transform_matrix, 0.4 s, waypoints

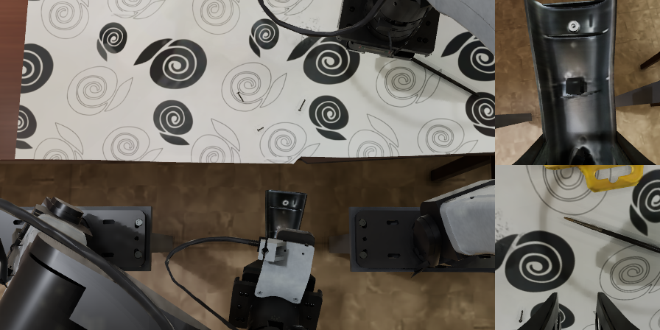R 232 -146 68, 3 1 -100, -19 -98 -1, 26. L -33 -36 -19, 58 -10 -81, -15 -99 1, 38. Camera -14 -1 725, 15 1 -99, 0 -100 -1
right matrix: 0.981 -0.190 0.028 0.232 -0.190 -0.982 0.006 -0.146 0.026 -0.011 -1.000 0.068; gripper: 0.026
left matrix: 0.801 -0.151 0.579 -0.033 -0.116 -0.988 -0.097 -0.036 0.587 0.010 -0.809 -0.019; gripper: 0.038

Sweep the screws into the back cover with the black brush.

right matrix: 0.574 -0.819 0.009 0.204 -0.819 -0.574 -0.004 -0.201 0.008 -0.005 -1.000 0.065; gripper: 0.043
left matrix: 0.786 -0.138 0.603 -0.020 -0.120 -0.990 -0.070 -0.024 0.607 -0.017 -0.795 -0.057; gripper: 0.000
